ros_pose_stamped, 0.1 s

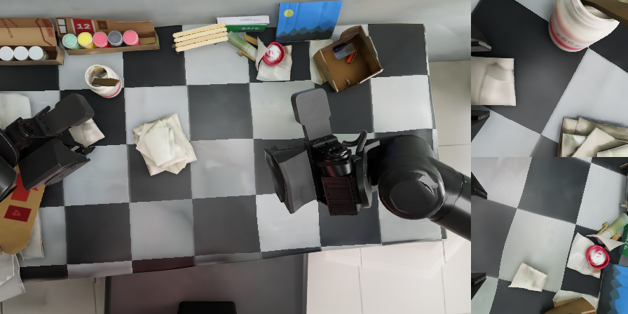R 320 -199 134, 29 6 -95, 20 -98 0, 75. L 391 249 14, 13 -26 -96, -90 -43 0, 64. Camera 301 -29 872, 1 -7 -100, -10 -99 7
right_pose: {position: {x: 0.3201, y: -0.1985, z: 0.1336}, orientation: {x: -0.984, y: -0.101, z: -0.149, w: 0.016}}
right_gripper: {position: 0.0754}
left_pose: {position: {x: 0.3915, y: 0.2488, z: 0.0141}, orientation: {x: 0.837, y: -0.526, z: 0.125, w: 0.077}}
left_gripper: {position: 0.0644}

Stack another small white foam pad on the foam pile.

right_pose: {position: {x: 0.3202, y: -0.1985, z: 0.1335}, orientation: {x: -0.984, y: -0.101, z: -0.149, w: 0.016}}
right_gripper: {position: 0.0759}
left_pose: {position: {x: 0.3925, y: 0.2486, z: 0.0163}, orientation: {x: 0.837, y: -0.526, z: 0.126, w: 0.078}}
left_gripper: {position: 0.0501}
